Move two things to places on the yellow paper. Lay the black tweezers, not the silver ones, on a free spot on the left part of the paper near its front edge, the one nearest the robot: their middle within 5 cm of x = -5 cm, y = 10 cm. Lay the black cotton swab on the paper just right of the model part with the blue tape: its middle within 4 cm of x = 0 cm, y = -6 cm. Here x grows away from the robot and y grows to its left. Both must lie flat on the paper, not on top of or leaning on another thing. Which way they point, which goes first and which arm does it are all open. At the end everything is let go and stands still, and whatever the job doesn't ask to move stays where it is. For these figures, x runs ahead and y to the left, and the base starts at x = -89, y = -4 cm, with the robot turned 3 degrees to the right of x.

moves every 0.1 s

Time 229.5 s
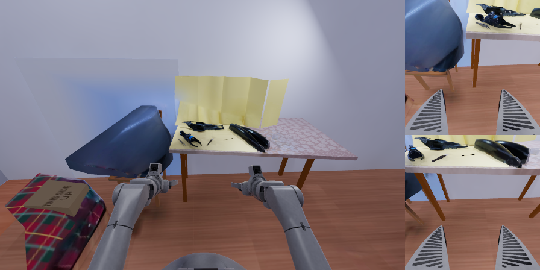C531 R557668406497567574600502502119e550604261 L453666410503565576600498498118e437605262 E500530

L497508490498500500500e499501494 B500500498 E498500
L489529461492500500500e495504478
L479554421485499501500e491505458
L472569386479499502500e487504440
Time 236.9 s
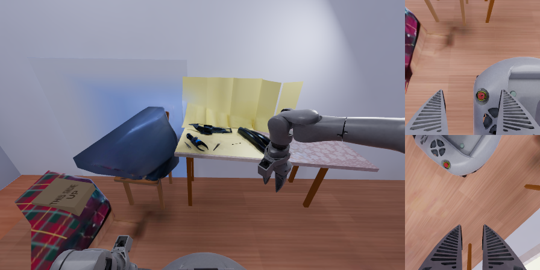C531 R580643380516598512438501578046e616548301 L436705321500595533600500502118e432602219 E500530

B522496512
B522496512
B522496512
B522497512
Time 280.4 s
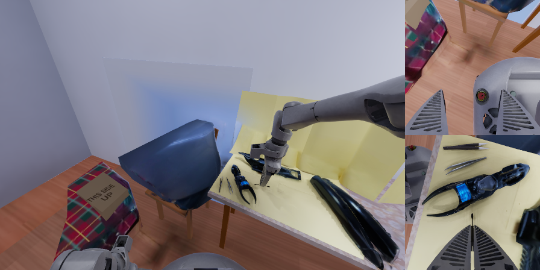C530 R570651391494600501525501597002e596533316 L431704324500595533600500500118e426601222 E500530

R497504503
R497503503
R497503503
R498503503
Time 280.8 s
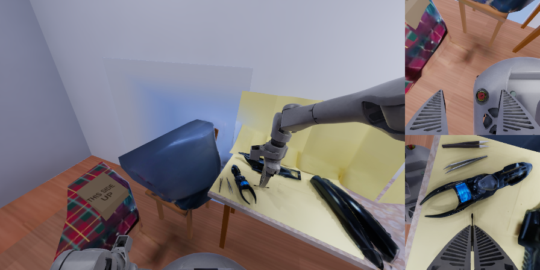C530 R570653391494600501525501597002e596534316 L431704324500595533600500500118e426601222 E500530

R498504503
R497503503
R497503503
R497503503
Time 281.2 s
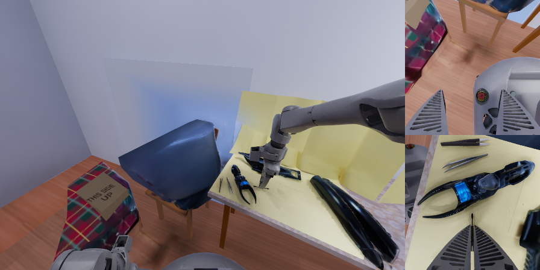C530 R570655391494600501525501597002e595535316 L431704324500595533600500500118e426601222 E500530

R498503503
R498503503
R497503503
R497502503
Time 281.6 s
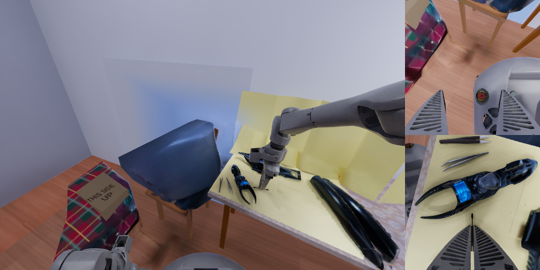C530 R570657391494600501525501597002e595536316 L431704324500595533600500500118e426601222 E500530

R497500503
R498499503
R498498503
R498498503
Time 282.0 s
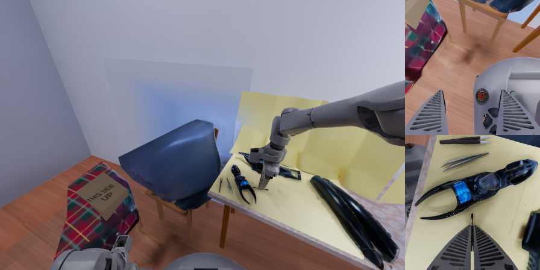C530 R570657391494600501525501597002e595537316 L431704324500595533600500500118e426601222 E500530

R499499503
R499499502
hold
hold
hold
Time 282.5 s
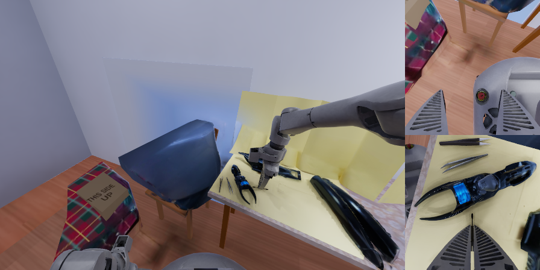C530 R569656391493600501525501597002e595536316 L431704324500595533600500500118e426601222 E500530

R500500501500500500514
R500500501500500500510
R500500500500500500508
hold
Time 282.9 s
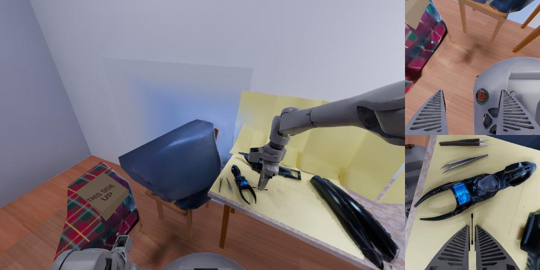C530 R569656391493600501524500597012e595536316 L431704324500595533600500500118e426601222 E500530

R501490500
R501480501
R503467497
R506460491
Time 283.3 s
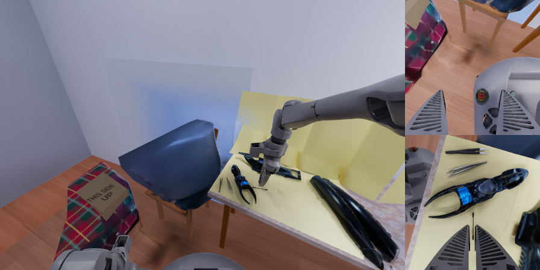C530 R569648390493600501524501597012e598531314 L431704324500595533600500500118e426601222 E500530

R509457481501500504525
R512459472502501508525
R515462468502501509536
R515463467503501509524
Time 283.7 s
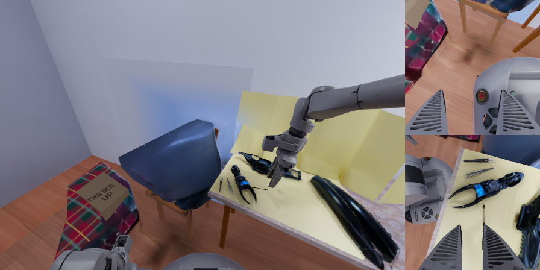C530 R574633378484599503524501597052e612521303 L431704324500595533600500500118e426601222 E500530

R508477480502501506512
R501489495501501503500
R499498498
R499500498
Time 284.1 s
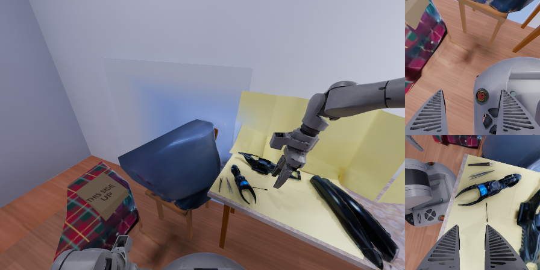C530 R575629376480598505525500597058e617519296 L431704324500595533600500500118e426601222 E500530

hold
hold
hold
hold
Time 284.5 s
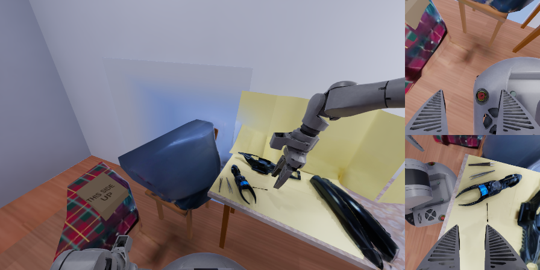C530 R575629375480598504524501597058e617519296 L431704324500595533600500500118e426601222 E500530

hold
hold
hold
hold
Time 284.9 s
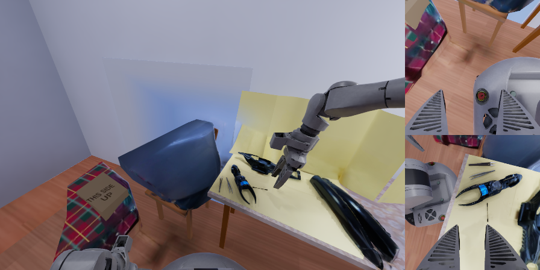C530 R575629375480598504524501597058e617519296 L431704324500595533600500500118e426601222 E500530

hold
hold
hold
hold
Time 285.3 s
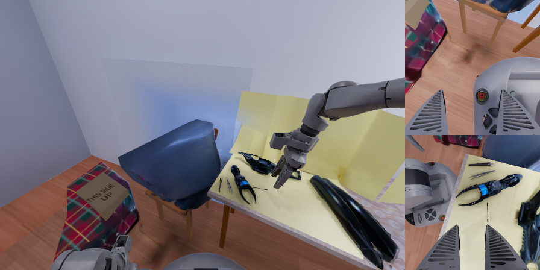C530 R575629375480598504524501597058e617519296 L431704324500595533600500500118e426601222 E500530

done
